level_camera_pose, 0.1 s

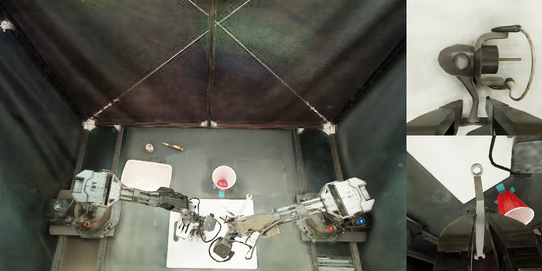R 111 1023 163, 2 98 21, -84 -10 54, 10. L -61 1216 171, 6 98 -21, -32 -18 -93, 26. Camera 1239, 0 90 44, 100 0 0
R528756291502598521416490554010 L485804293506598479468482407026

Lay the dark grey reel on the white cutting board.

R528756291502598521416490554000 L486804292501598480468482407027
